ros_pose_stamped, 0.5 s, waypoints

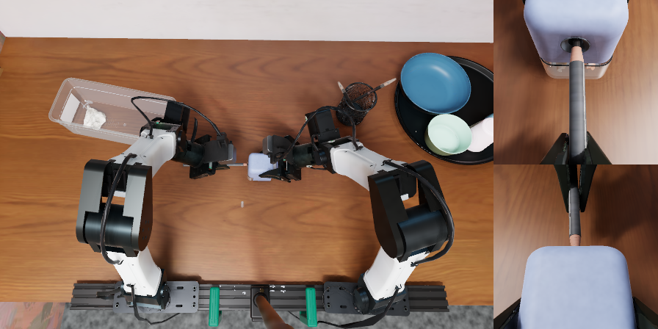R 324 -7 60, 0 83 -56, 100 -1 -2, 57. L 322 96 51, -1 -69 -73, -100 -1 2, 7. Camera 32 43 895, 33 0 -94, 1 -100 1
right_pose: {position: {x: 0.3238, y: -0.0075, z: 0.0599}, orientation: {x: -0.630, y: -0.617, z: -0.329, w: 0.336}}
right_gripper: {position: 0.0569}
left_pose: {position: {x: 0.3219, y: 0.0958, z: 0.0508}, orientation: {x: 0.663, y: -0.651, z: 0.255, w: 0.268}}
left_gripper: {position: 0.0074}

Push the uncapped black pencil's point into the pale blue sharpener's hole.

right_pose: {position: {x: 0.3240, y: -0.0074, z: 0.0600}, orientation: {x: -0.630, y: -0.618, z: -0.330, w: 0.336}}
right_gripper: {position: 0.0160}
left_pose: {position: {x: 0.3244, y: 0.0849, z: 0.0507}, orientation: {x: 0.671, y: -0.647, z: 0.249, w: 0.263}}
left_gripper: {position: 0.0000}
